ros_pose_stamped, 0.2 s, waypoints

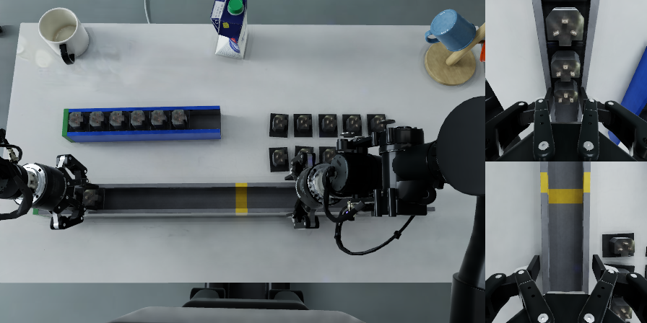R 273 -109 58, 0 26 -97, 100 -1 0, 73. L 274 292 75, 0 -31 -95, 100 -1 0, 42. Camera 149 -1 904, 23 -1 -97, -1 -100 1
right_pose: {position: {x: 0.2726, y: -0.1094, z: 0.0578}, orientation: {x: -0.704, y: -0.699, z: -0.093, w: 0.091}}
right_gripper: {position: 0.0730}
left_pose: {position: {x: 0.2739, y: 0.2921, z: 0.0746}, orientation: {x: 0.702, y: 0.695, z: -0.110, w: 0.110}}
left_gripper: {position: 0.0416}

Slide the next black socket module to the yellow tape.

right_pose: {position: {x: 0.2727, y: -0.1095, z: 0.0580}, orientation: {x: -0.704, y: -0.699, z: -0.094, w: 0.091}}
right_gripper: {position: 0.0595}
left_pose: {position: {x: 0.2749, y: 0.2907, z: 0.0748}, orientation: {x: 0.701, y: 0.696, z: -0.109, w: 0.110}}
left_gripper: {position: 0.0277}
